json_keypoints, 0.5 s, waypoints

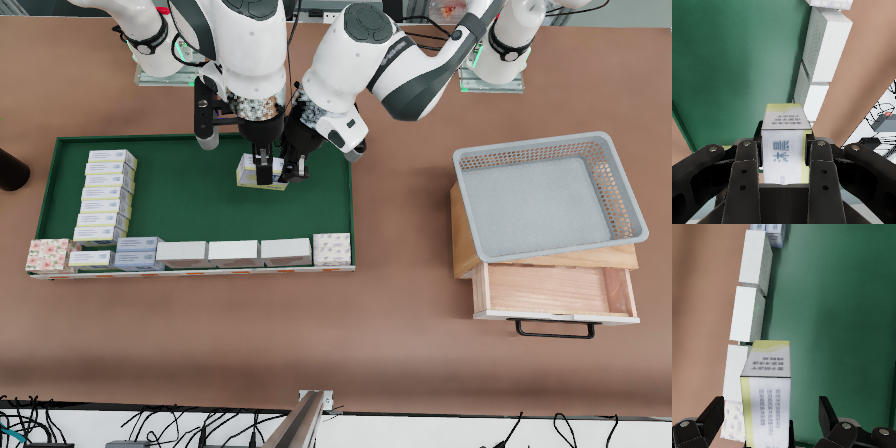R 532 -105 378, 12 -15 -98, -98 -17 -9, 81. L 531 -69 350, 19 -42 -89, 98 17 12, 33. Camera 880 48 1071, -32 -1 -95, -2 100 0
{"right": {"points": [517.8, -86.7, 495.8, 581.3, -96.2, 382.6, 482.6, -113.7, 373.5]}, "left": {"points": [508.1, -18.8, 457.0, 556.5, -64.2, 353.5, 504.5, -73.4, 346.9]}}

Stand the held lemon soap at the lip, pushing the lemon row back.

{"right": {"points": [518.1, -94.6, 503.8, 585.4, -107.6, 393.1, 486.8, -125.8, 381.3]}, "left": {"points": [508.7, -19.8, 456.4, 541.0, -68.1, 350.9, 521.2, -71.6, 348.4]}}
